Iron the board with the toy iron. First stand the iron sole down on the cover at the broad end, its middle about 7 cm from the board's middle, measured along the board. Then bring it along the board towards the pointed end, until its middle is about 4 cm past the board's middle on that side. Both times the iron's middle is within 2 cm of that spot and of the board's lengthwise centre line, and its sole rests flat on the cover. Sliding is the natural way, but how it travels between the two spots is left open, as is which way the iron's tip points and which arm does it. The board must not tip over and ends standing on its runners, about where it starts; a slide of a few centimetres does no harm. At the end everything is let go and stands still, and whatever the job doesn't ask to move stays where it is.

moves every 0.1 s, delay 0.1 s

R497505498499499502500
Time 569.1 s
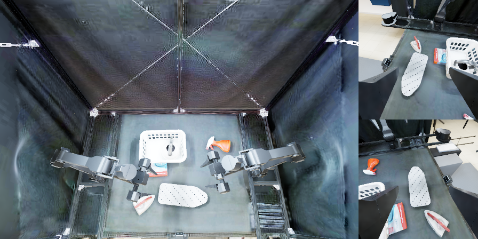C565 R470744281573565480474500403087 L527741290425564483479502598087

R494511495498498504500
R488521491495494510500
R484528489492491514500
R481535486491485519500
R480539485492481522500
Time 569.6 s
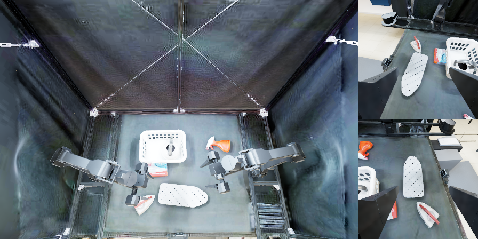C565 R464754276563576482487487402087 L527741290425564483479502598087

R479539486494477522500
R480538487497475521500
R481539487500473518500
R481540487502472516500
R483540489504476513500
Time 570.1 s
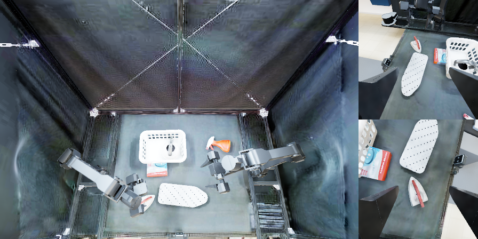C565 R455772270540592499531486406087 L527741290425564483479502598087

R485538490505479509500
R489534492505485505500
R492530495504489503500
R497521498502494501500
R499515499501497500500
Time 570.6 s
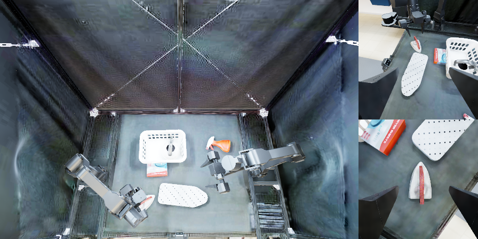C565 R449788266527595516558497419087 L527741290425564483479502598087

R500507500
R500502500
hold
hold
R501504500
R502509500
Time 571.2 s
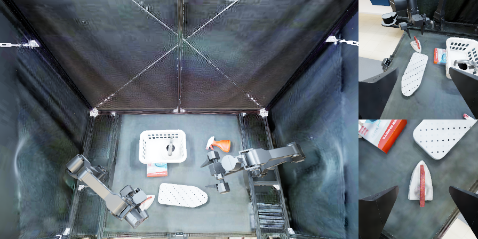C565 R449791266527595517559498420087 L527741290425564483479502598087

R502518501501501500472
R503523501501501500472
R503523502501501500470
R503518501500501500492
R502513501500500500487
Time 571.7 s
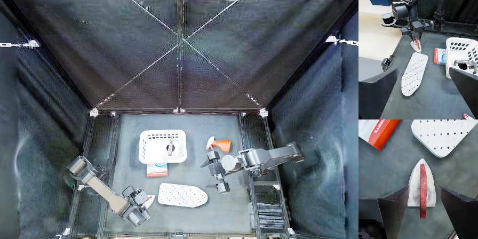C565 R450800266527595518559498419043 L527741290425564483479502598087

R501508501
R500504500500500500460
R500502500501500500468
R501500500500500500478
R500500500500501500491
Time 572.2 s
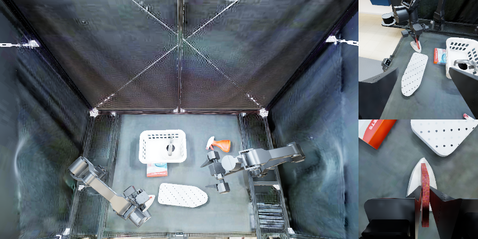C565 R450803267527594518559499419009 L527741290425564483479502598087

R500500500500500500491
R500501500500500500491
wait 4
R500493500
R500485500500502500491
R506472502500508500491
R512462503500514500491
R527465507501522500491
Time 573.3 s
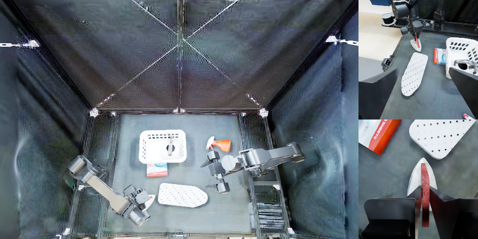C565 R453794267529595515550499414009 L527741290425564483479502598087

R538473511502526500491
R545485515502528500491
R547493515501529499491
R545500513501526500491
R543502513501522499491
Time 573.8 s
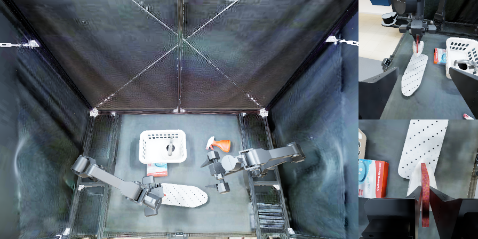C565 R473787274531595501505500400009 L527741290425564483479502598087

R536504511500516499491
R531506510500511500491
R522505506500506500491
R514504504
R506502501
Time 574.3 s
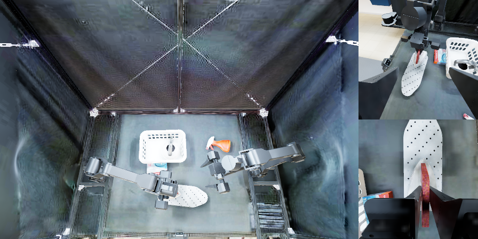C565 R486790279531595496488500401009 L527741290425564483479502598087

R503500500
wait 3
R501502499
R501505497501501500491
R501508497501502500491
R500511499501503500491
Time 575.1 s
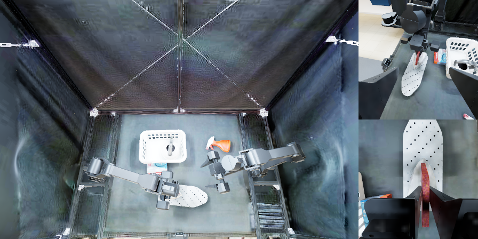C565 R487792278531595496487500401009 L527741290425564483479502598087

R501509501
R501508500
R500505500
R500504500
hold
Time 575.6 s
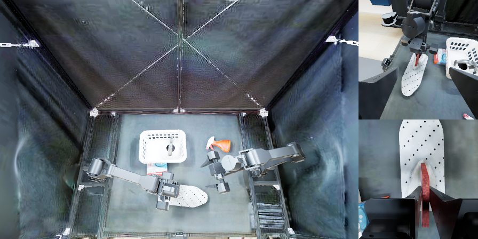C565 R487796278531595496485501401009 L527741290425564483479502598087

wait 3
R500498500
R500495500
R504496499
R508497499
R516498498
R523498497
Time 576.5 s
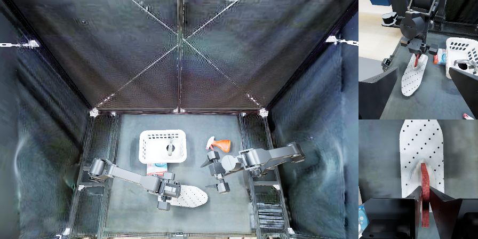C565 R490795278531595496485501401009 L527741290425564483479502598087

R530498495
R535497495
R536497495
R534497495
R528498495
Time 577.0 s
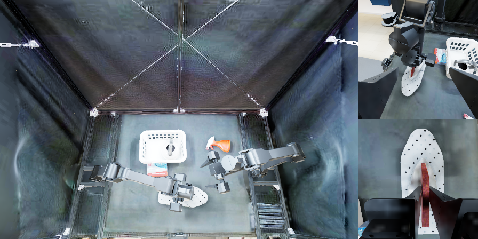C565 R507795276530595496486501401009 L527741290425564483479502598087

R523498496
R516498498
R510498499
R505501500
R502502500
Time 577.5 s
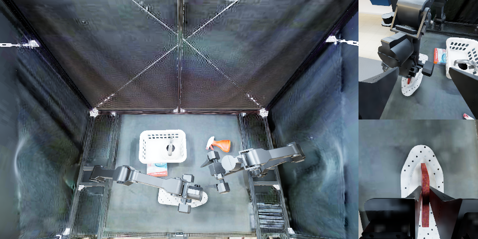C565 R514795275530595496486501401009 L527741290425564483479502598087

hold
hold
hold
hold
R500499500500500500521
R500499500500500500521
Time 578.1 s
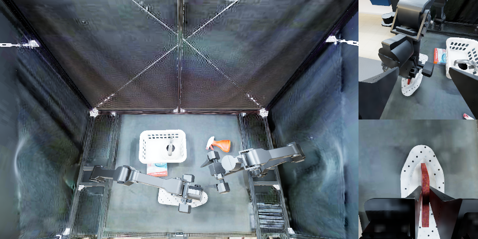C565 R515796275530595496486501401010 L527741290425564483479502598087

R501499499500500500540
R500500500500500500519
R499496501500500500522
R498493501500500501510
R497481500500500500513
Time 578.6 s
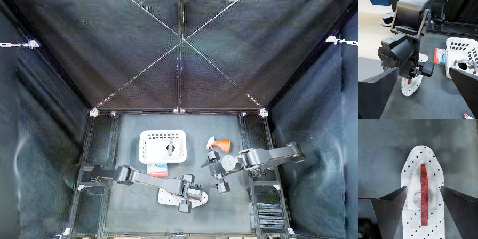C565 R514794275530595496486501401065 L527741290425564483479502598087

R496473500500500499506
R494465500500500497515
R493460501499500494510
R494462500498500494511
R496467501498500494500
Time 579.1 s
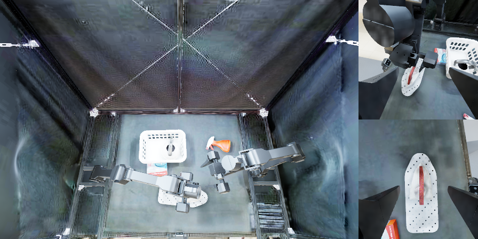C565 R512779275536593495485500401082 L527741290425564483479502598087

R497478500499500496500
R498486500
R499494500
R500498500
hold
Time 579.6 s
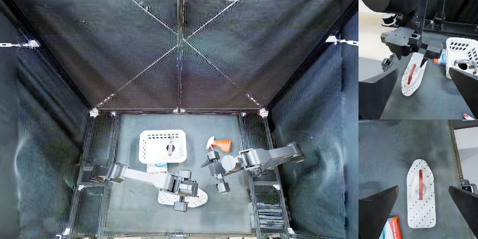C565 R511771275541591494485500401086 L527741290425564483479502598087

hold
hold
hold
hold
hold
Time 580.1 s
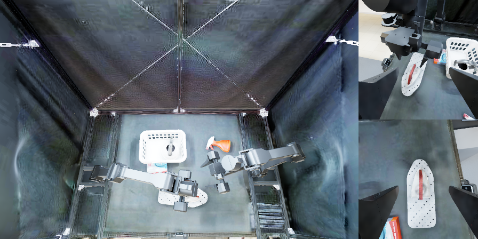C565 R511771275541591494485500401086 L527741290425564483479502598087

hold
hold
hold
hold
hold
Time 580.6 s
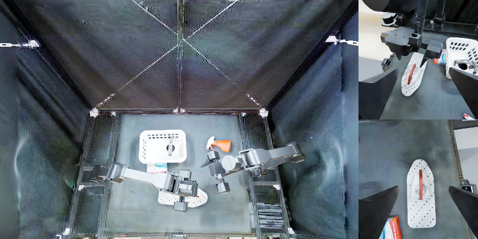C565 R511771275541591494485500401086 L527741290425564483479502598087

hold
hold
hold
hold
hold
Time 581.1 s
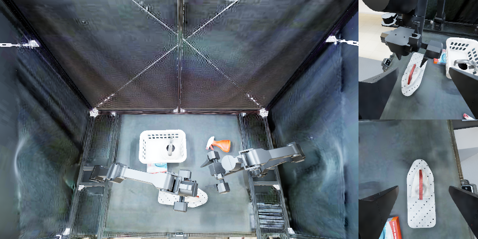C565 R511771275541591494485500401086 L527741290425564483479502598087

done
